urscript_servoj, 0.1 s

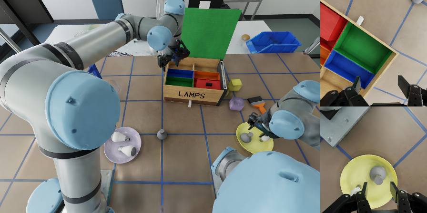R joints 45 -116 145 -120 -90 -179, 280 -447 107, 0 0 -100, 70 71 0, 50. L joints -115 -120 -71 -75 94 128, 606 -41 224, 9 2 -100, -44 90 -3, 76. Camera 1 -5 750, 55 3 -83, 1 -100 -2
servoj([0.7905, -2.0205, 2.5321, -2.0888, -1.5622, -3.1279]) # right
rq_move(110) # right
servoj([-2.0114, -2.0923, -1.2306, -1.3104, 1.6420, 2.2279]) # left
rq_move(32) # left

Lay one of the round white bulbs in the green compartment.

rq_move(109) # right
servoj([-1.8794, -1.8564, -1.5675, -1.2233, 1.6257, 2.1108]) # left
rq_move(34) # left
